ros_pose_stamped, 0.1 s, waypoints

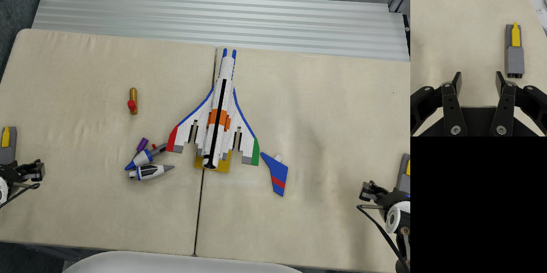R 375 -423 84, 58 -13 -80, -23 -97 -1, 53. L 368 425 83, 58 7 -81, -13 99 0, 53. Camera 98 -28 962, 39 3 -92, 8 -100 0
right_pose: {position: {x: 0.3752, y: -0.4232, z: 0.0837}, orientation: {x: 0.943, y: -0.112, z: 0.311, w: 0.034}}
right_gripper: {position: 0.0532}
left_pose: {position: {x: 0.3676, y: 0.4247, z: 0.0828}, orientation: {x: -0.060, y: 0.949, z: 0.019, w: 0.308}}
left_gripper: {position: 0.0530}

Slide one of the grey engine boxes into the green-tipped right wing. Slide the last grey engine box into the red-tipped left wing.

right_pose: {position: {x: 0.3677, y: -0.4539, z: 0.0737}, orientation: {x: 0.946, y: -0.090, z: 0.310, w: 0.031}}
right_gripper: {position: 0.0537}
left_pose: {position: {x: 0.3652, y: 0.4546, z: 0.0728}, orientation: {x: -0.051, y: 0.950, z: 0.021, w: 0.308}}
left_gripper: {position: 0.0537}
